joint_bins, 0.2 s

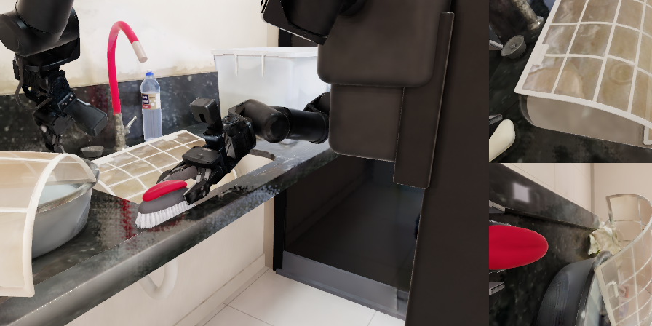R joints -22 -5 68 -99 -15 31 19, 255 294 36, 3 93 -36, 100 -3 0, 69. L joints 63 142 18 -74 -25 -26 18, 579 294 96, 43 -48 -77, 1 85 -53, 64. Camera -268 811 328, 54 -78 -30, -82 -57 0

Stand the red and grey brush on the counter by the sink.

128 123 126 115 125 136 128 166 128 128 128 128 128 128 128 152
